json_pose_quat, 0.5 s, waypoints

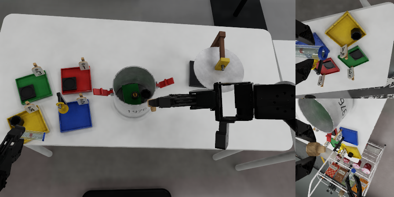R 423 -63 279, 15 85 -50, -42 51 75, 29. L 338 337 196, 68 -5 -73, 71 -23 67, 28. Camera 168 21 962, 36 -9 -93, -2 -100 8
{"right": {"position": [0.423, -0.063, 0.279], "rotation": [0.169, -0.153, 0.852, 0.471], "gripper": 0.029}, "left": {"position": [0.338, 0.337, 0.196], "rotation": [0.245, 0.736, 0.571, 0.269], "gripper": 0.028}}

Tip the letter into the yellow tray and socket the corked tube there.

{"right": {"position": [0.423, -0.063, 0.280], "gripper": 0.000}, "left": {"position": [0.373, 0.339, 0.141], "rotation": [0.222, 0.638, 0.682, 0.279], "gripper": 0.000}}
